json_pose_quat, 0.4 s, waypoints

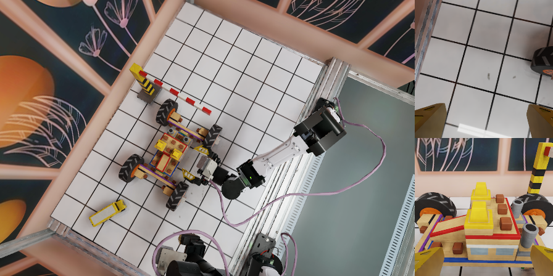R 382 88 148, 99 -4 -12, -4 -100 3, 75. L 283 354 189, 52 14 -84, 23 -97 -3, 64. Camera 302 123 924, 8 -16 -98, -89 -46 0
{"right": {"position": [0.382, 0.088, 0.148], "rotation": [0.024, 0.748, -0.004, 0.663], "gripper": 0.075}, "left": {"position": [0.283, 0.354, 0.189], "rotation": [0.045, -0.953, -0.105, -0.280], "gripper": 0.064}}

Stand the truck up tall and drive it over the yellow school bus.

{"right": {"position": [0.394, -0.011, 0.245], "rotation": [0.090, 0.805, 0.043, 0.585]}, "left": {"position": [0.393, 0.233, 0.219], "rotation": [0.024, -0.937, -0.052, -0.344], "gripper": 0.084}}
